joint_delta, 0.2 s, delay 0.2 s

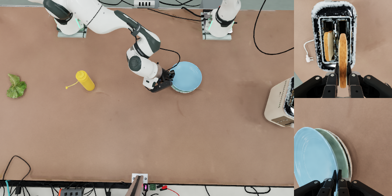R joints 39 53 20 -82 28 152 12, 418 173 68, -15 57 -81, 18 -79 -59, 6. L joints 14 10 18 -100 -4 110 58, 533 825 327, 0 0 -100, -44 -90 0, 16. Camera 868 33 1051, -32 0 -95, -1 100 0

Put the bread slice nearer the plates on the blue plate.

R497493502490501499496494 L495503502497500504498501
